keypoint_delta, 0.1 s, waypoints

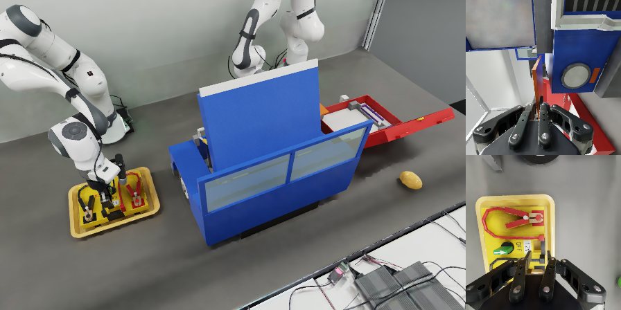R -454 959 703, 0 100 0, 36 0 -93, 37. L 274 859 1203, 71 2 -71, -2 100 2, 7. Camera 1077, 0 71 70, 100 0 0

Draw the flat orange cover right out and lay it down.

R499499501501501502503500494 L498516489498488498497502499
